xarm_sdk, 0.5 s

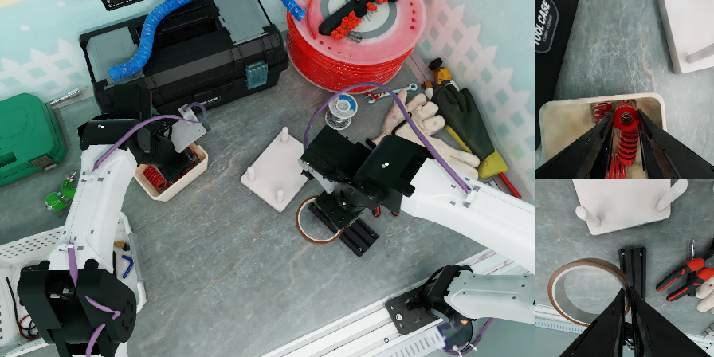R 241 -175 114, 10 3 -99, 30 -95 0, 8. L 470 53 54, 8 -44 -90, -97 -26 4, 29. Camera 142 11 753, 29 -13 -95, -39 -92 0
right.set_servo_cartesian([240.7, -175.2, 114.2, 179.8, -5.8, 17.8])
right.set_gripper_position(71)
left.set_servo_cartesian([470.2, 52.6, 53.5, 177.3, -26.1, -74.0])
left.set_gripper_position(269)

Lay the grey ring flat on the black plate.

right.set_servo_cartesian([240.9, -241.8, 87.9, 178.7, -8.0, 22.7])
right.set_gripper_position(0)
left.set_servo_cartesian([468.8, 60.4, 98.1, 178.4, -26.2, -74.5])
left.set_gripper_position(0)
